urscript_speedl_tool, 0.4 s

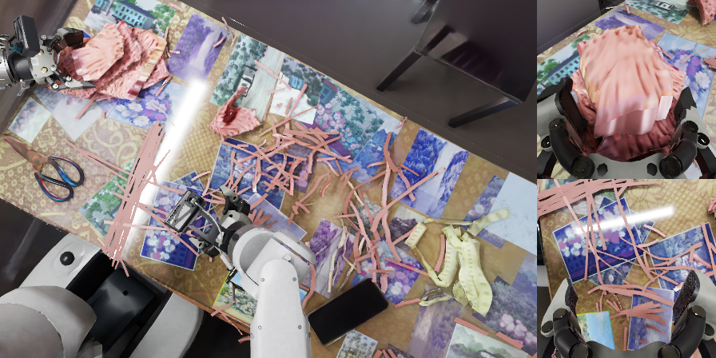R -117 749 -35, -55 78 31, 57 8 81, 113. L -396 811 301, 93 30 23, 24 0 -97, 104. Camera 879, 0 100 5, 100 0 0

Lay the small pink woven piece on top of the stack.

speedl(in_tool([0.000, 0.000, 0.000, 0.00, 0.00, 0.00]), a=5) # right
rq_move(13) # right
speedl(in_tool([0.051, -0.001, -0.030, -0.01, -0.01, -0.01]), a=5) # left
rq_move(14) # left
